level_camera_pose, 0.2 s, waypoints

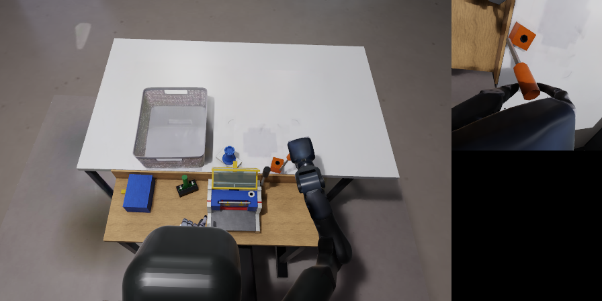R 268 951 506, 7 94 33, -27 -30 91, 24, tips -18 97 165, -19 139 179, -22 93 113, -40 97 114, -58 100 109. L -56 1061 292, 38 30 87, 39 -91 14, 26, tips -11 110 156, -12 160 164, 3 107 105, 22 112 108, 41 115 108. Camera 1141, 2 88 48, 100 -2 0
R567738376507594533473470591024t500500500i500500500m500500500r500500500l500500500 L486765323538530587539409514026t500500500i500500500m500500500r500500500l500500500

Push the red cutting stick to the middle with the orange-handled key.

R563734381513592538465468588000 L486765323538530587538409514031
